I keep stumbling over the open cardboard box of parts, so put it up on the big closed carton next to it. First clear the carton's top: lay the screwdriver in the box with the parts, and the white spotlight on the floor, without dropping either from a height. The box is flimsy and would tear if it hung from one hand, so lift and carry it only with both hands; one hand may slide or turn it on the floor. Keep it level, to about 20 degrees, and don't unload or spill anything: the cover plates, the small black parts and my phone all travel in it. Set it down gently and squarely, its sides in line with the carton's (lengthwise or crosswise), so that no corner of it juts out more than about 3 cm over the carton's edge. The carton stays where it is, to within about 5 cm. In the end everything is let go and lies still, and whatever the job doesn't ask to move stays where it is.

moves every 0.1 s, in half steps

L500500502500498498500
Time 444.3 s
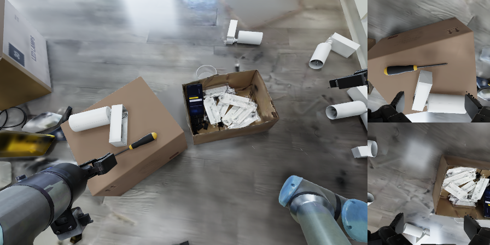C567 R608616324483589543405498468088 L434614267485588545405500469088

L497500512497490495500
L494498523496480491500
L492498539494470484500
L487500550493462480500
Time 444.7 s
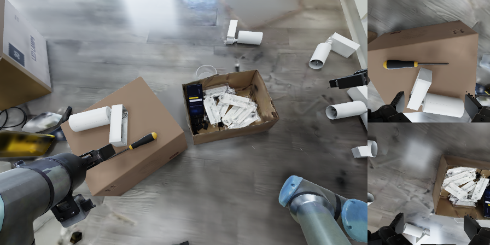C567 R608616324483589543405498468088 L433614272486590540410505456088

L485504562489454477500
L481508569487446476500
L477514577486440474500
L472524582486434474500
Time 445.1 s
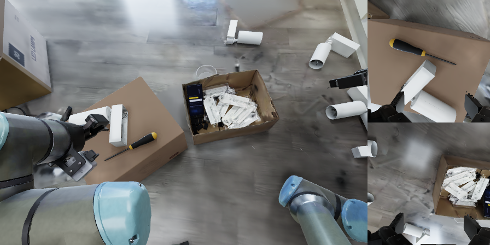C567 R608616324483589543405498468088 L429616285488595528432513428088

L466532586483432475500
L464540586483430477500
L460546585485432478500
L460552579484432482500
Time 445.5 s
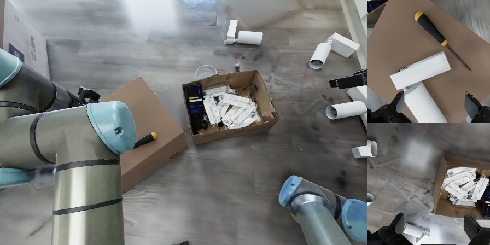C567 R608616324483589543405498468088 L423624300493599514472512405088

L459554574483436484500
L463554567485442486500
L465552557488450489500
L470546544490458491500
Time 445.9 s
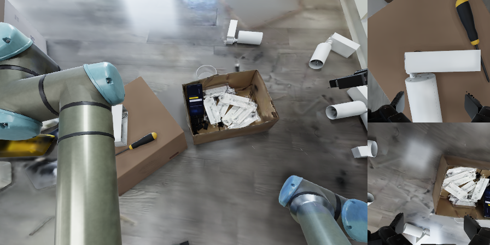C567 R608616324483589543405498468088 L416633312498600504507504400088

L478536532491468494500
L487522519495480497500
L493510511496492499500
L497502503
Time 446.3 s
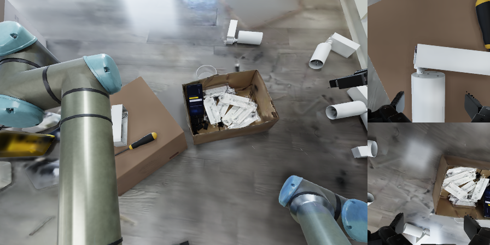C567 R608616324483589543405498468088 L414637315500600500519500402088

hold
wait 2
L495510505
L490518508
L489528510500498500500
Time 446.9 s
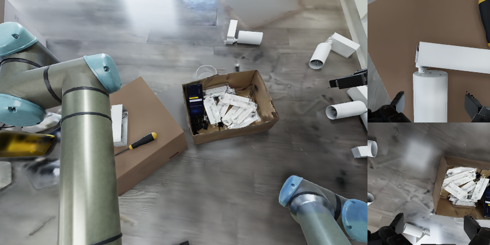C567 R608616324483589543405498468088 L412639316500600500519500402088

L492532506
L495534503
L496532501
L498532500
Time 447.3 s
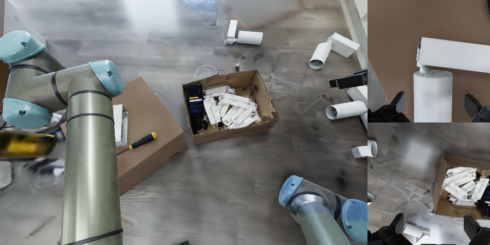C567 R608616324483589543405498468088 L411644317500600500520500402088

L500534500
L500534500
L500534500
L500532500
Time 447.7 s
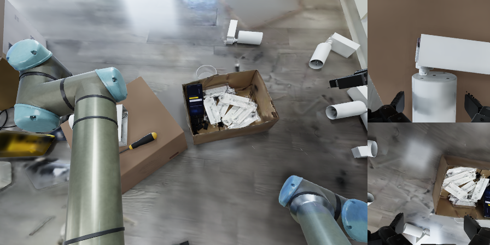C567 R608616324483589543405498468088 L411650317500600500520500402088

L500534500
L500528500
L500522500
L500512500500500500460
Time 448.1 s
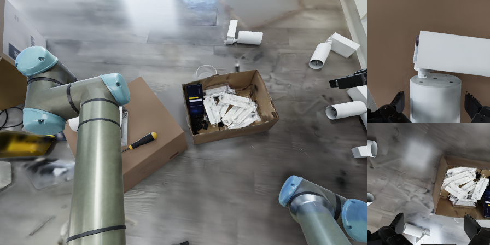C567 R608616324483589543405498468088 L411654317500600500520500402087

L500510500500500500460
L500506498500500500460
L500504498500500500460
L500502498500500500460
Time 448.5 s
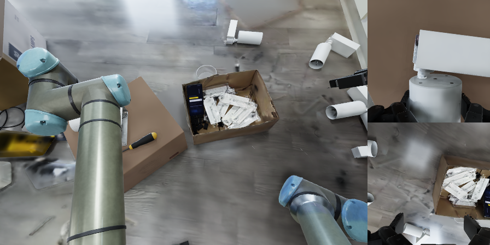C567 R608616324483589543405498468088 L411655317500600500520500402069

L500502498500500500460
L507482496500500500460
L515462491
L543436476500496500490
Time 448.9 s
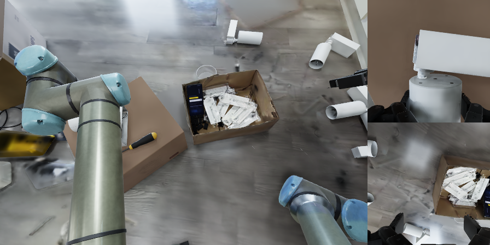C567 R608616324483589543405498468088 L413651316500600500520500402069

L566424465500492500490
L588422452500490500490
L591428448500490500490
L594432447500490500490
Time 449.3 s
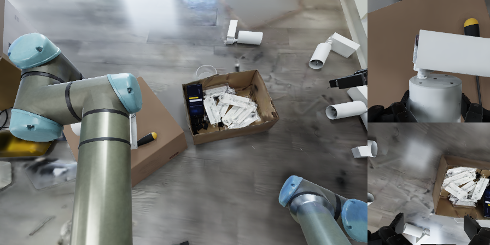C567 R608616324483589543405498468088 L428638308500600500526500403069

L593432449500490500490
L595432447500490500490
L595432447500490500490
L594432447500490500490
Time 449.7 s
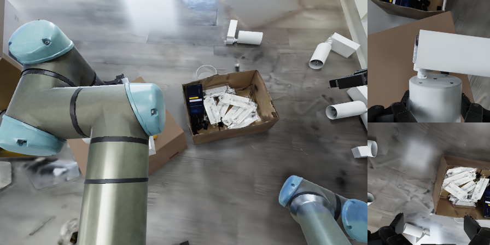C567 R608616324483589543405498468088 L445626298500600499532499405069

L594432447500490500490
L594430447502490500490
L594430447502490500490
L591430448502492500490
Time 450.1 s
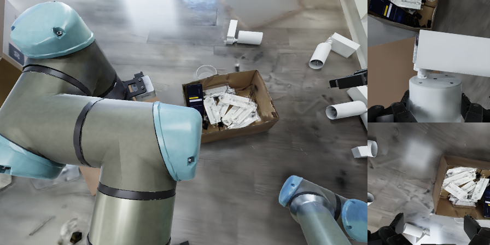C567 R608616324483589543405498468088 L462614288500600500538500408069

L593430449500492498490
L574444459500492498490
L557458469500494500490
L529478484
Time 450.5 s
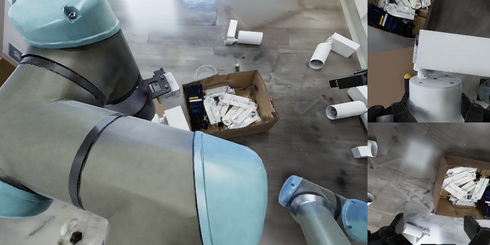C567 R608616324483589543405498468088 L475605282500600499542500409069

L514488493
hold
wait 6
L503508503
L516528512
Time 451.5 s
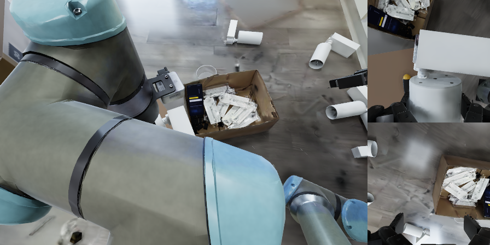C567 R608616324483589543405498468088 L476604281500600500542500409069

L532562522
L550594531
L564626532
L575650529
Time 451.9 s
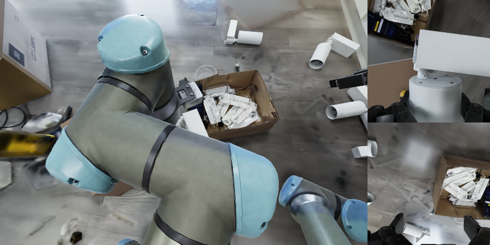C567 R608616324483589543405498468088 L485622287500600500542500409069

L580670518
L581686504
L578694484
L570696466
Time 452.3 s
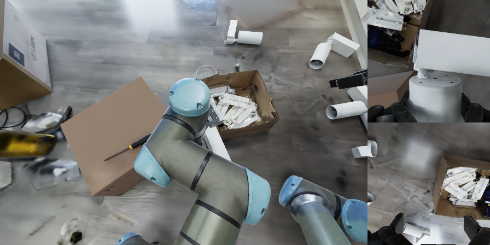C567 R608616324483589543405498468088 L500655287500600500542500409069

L558692448
L543684436
L529670427
L517646424
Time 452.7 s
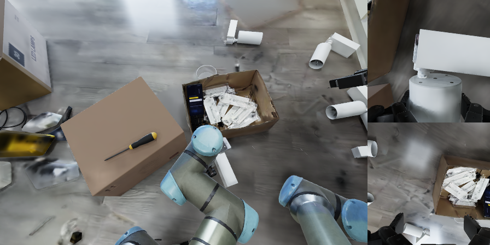C567 R608616324483589543405498468088 L508687275500600500542500409069

L506624425
L498600434
L494574449
L494544468
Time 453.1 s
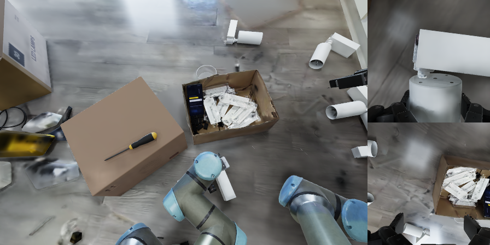C567 R608616324483589543405498468088 L508704264500600500542500409069

L496520484
L497506495
hold
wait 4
L500514498
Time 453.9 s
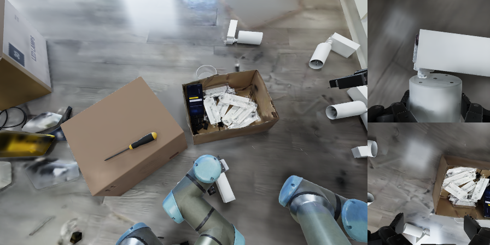C567 R608616324483589543405498468088 L508706263500600500542500409069

L500524500
L500532500
L500530500
L499524498
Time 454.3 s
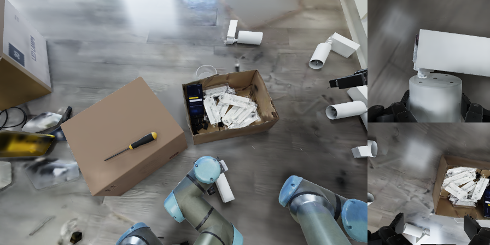C567 R608616324483589543405498468088 L508711263500600500542500409069

L498518500
L500512500
L500510500
L500506498500500500519
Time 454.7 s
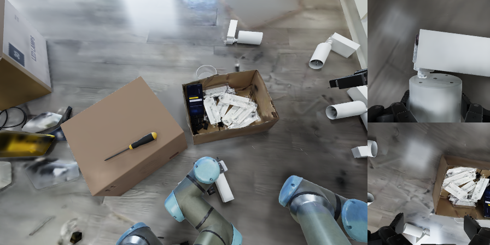C567 R608616324483589543405498468088 L508713263500600500542500409069

L499504498500500500519
L500500500500500500519
L500500500500500500513
hold
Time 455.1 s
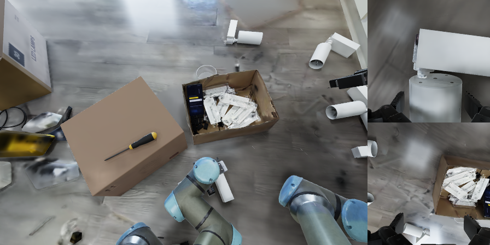C567 R608616324483589543405498468088 L508713263500600500542500409087

hold
hold
hold
L500476500
L500452500
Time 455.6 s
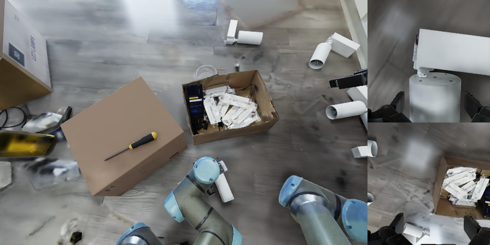C567 R608616324483589543405498468088 L507710263500600500542500409087

L502410500
L502386500
L497368503500500500492
L493370504500500500492
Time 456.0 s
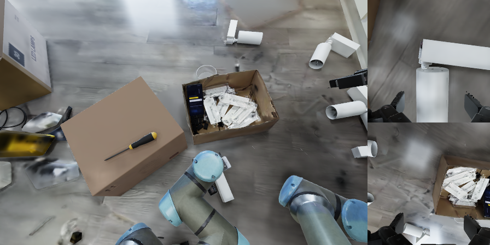C567 R608616324483589543405498468088 L507690263500600500542500409083

L476374515500500500484
L461378523500500500492
L437394538500500500484
L425406545500500500492
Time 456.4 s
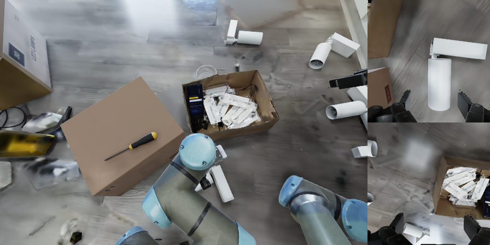C567 R608616324483589543405498468088 L499669268500600500542500409067

L411422552500500500485
L406428553500500500492
L402432556500500500485
L404432556500500500492
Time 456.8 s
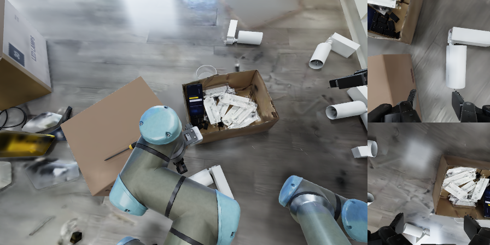C567 R608616324483589543405498468088 L482655278500600500542500409052

L404432556500500500492
L404432556
L404432556
L406432557
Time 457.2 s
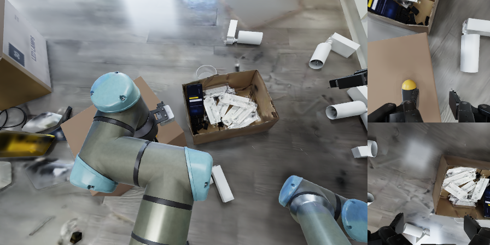C567 R608616324483589543405498468088 L464642289500600500542500409048

L423446545
L440458535
L469482517
L488492507
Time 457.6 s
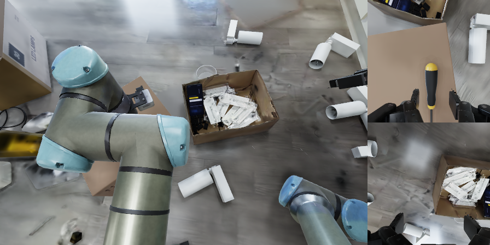C567 R608616324483589543405498468088 L455635294500600500542500409048

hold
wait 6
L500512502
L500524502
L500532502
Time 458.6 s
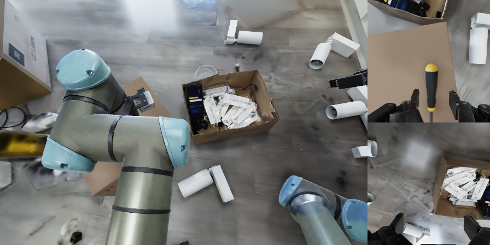C567 R608616324483589543405498468088 L455638294500600500542500409048

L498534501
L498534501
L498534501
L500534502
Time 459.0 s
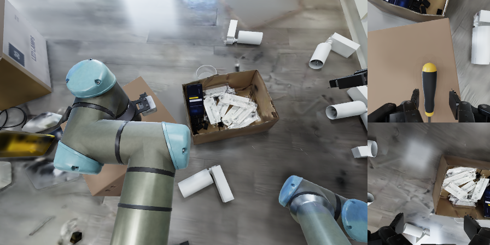C567 R608616324483589543405498468088 L455644294500600500542500409048

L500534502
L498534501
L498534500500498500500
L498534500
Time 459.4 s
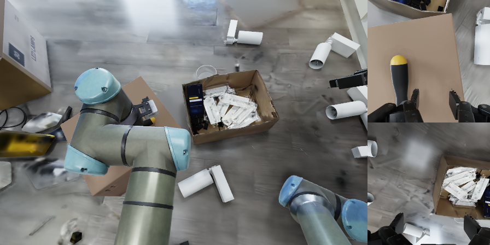C567 R608616324483589543405498468088 L455650294500600500543500410048

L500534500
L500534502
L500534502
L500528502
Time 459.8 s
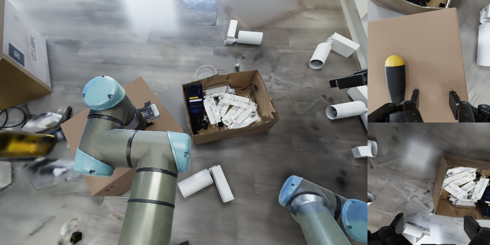C567 R608616324483589543405498468088 L455655295500600500543500410048

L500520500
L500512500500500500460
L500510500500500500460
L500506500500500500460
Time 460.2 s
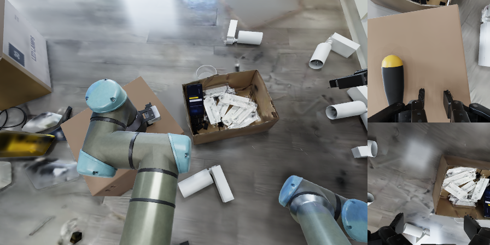C567 R608616324483589543405498468088 L455658294500600501543500410023

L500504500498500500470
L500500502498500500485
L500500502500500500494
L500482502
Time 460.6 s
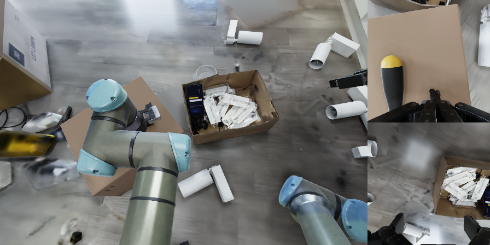C567 R608616324483589543405498468088 L455658294500600500543500410000

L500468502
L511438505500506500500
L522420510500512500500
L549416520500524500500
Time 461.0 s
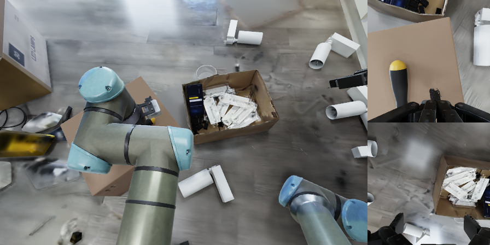C567 R608616324483589543405498468088 L457647295500600500539500408000

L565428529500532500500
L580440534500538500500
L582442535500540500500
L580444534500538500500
